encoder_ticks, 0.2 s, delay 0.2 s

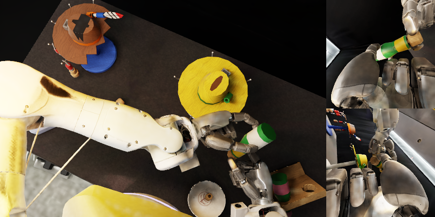R joints 37 -66 10 107 -21 -8 34, 366 -102 206, 13 93 35, -82 -10 56, 26, tips -43 -77 194, -40 -112 198, -22 -78 100, -2 -81 93, 16 -87 81. L joints 87 -33 -16 110 -11 -40 -5, 409 -122 271, -2 -99 -13, 81 6 -58, 44, tips -47 70 193, -46 129 199, -20 79 100, 0 81 94, 18 85 83. Camera 246 37 955, 20 10 -98, 45 -90 0
2469,1297,2166,3265,1810,1960,2435,26,-43,-77,194,-40,-112,198,-22,-78,100,-2,-81,93,16,-87,81,3042,1675,1862,3302,1927,1596,1997,44,-47,70,193,-46,129,199,-20,79,100,0,81,94,18,85,83

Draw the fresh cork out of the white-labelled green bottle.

2448,1314,2152,3251,1794,1948,2459,0,-43,-76,195,-40,-112,198,-22,-78,99,-2,-81,93,16,-87,81,3042,1675,1862,3302,1927,1596,1997,0,-47,70,193,-46,128,199,-20,79,100,0,81,94,18,85,83
